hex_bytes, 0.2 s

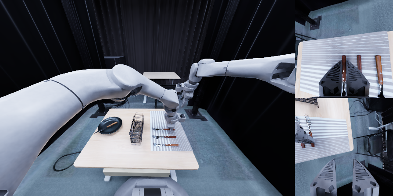R 311 408 627, 2 93 36, 15 -36 92, 73. L 202 594 488, 18 95 25, -3 26 -97, 15. Base. Camera 626, 0 50 87, 100 0 0

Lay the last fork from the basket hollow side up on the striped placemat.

80080080080080080061C7ED80883C7FF7FF7F7C91800800800
